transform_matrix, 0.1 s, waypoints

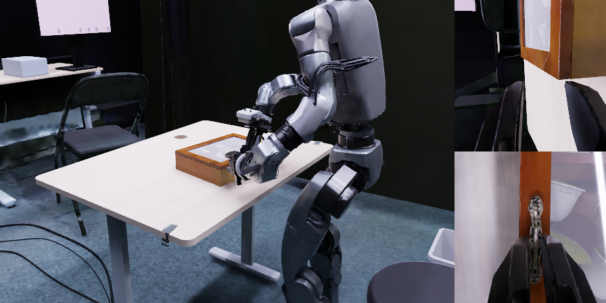R 206 61 72, 4 48 -88, 100 -9 -1, 7. L 179 200 81, 89 -40 -23, -22 6 -97, 27. Camera -450 1014 470, 58 -75 -33, -79 -61 0
right matrix: 0.085 0.996 0.041 0.206 0.871 -0.095 0.482 0.061 0.484 -0.006 -0.875 0.072; gripper: 0.007
left matrix: -0.404 -0.224 0.887 0.179 -0.914 0.057 -0.402 0.200 0.040 -0.973 -0.228 0.081; gripper: 0.027

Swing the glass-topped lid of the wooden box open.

right matrix: 0.088 0.995 0.042 0.206 0.870 -0.097 0.483 0.060 0.484 -0.006 -0.875 0.072; gripper: 0.000
left matrix: -0.403 -0.222 0.888 0.179 -0.915 0.063 -0.399 0.199 0.033 -0.973 -0.229 0.081; gripper: 0.028
